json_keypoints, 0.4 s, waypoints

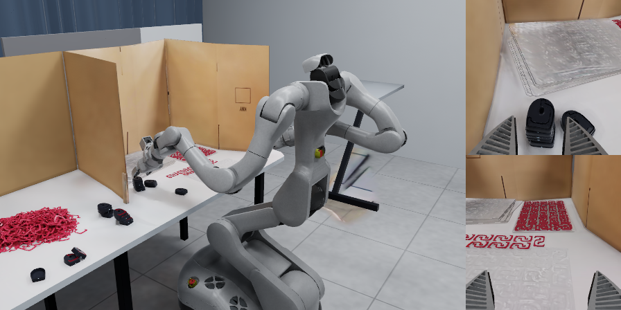R 125 -225 133, 90 1 -43, 0 -100 -3, 119. L 407 271 87, 73 -24 -64, -31 -95 0, 56. Base. Camera -961 1443 818, 56 -76 -34, -80 -59 0
{"right": {"points": [16.2, -227.0, 184.9, 124.4, -156.2, 135.0, 124.7, -294.8, 131.4]}, "left": {"points": [318.8, 299.4, 163.8, 395.0, 235.0, 87.1, 418.2, 307.4, 87.0]}, "base": [0.0, 0.0, 0.000]}

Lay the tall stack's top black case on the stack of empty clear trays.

{"right": {"points": [16.3, -227.0, 185.0, 124.5, -156.2, 135.2, 124.7, -294.8, 131.6]}, "left": {"points": [348.3, 287.0, 135.3, 423.4, 222.2, 58.0, 447.0, 293.8, 57.6]}}
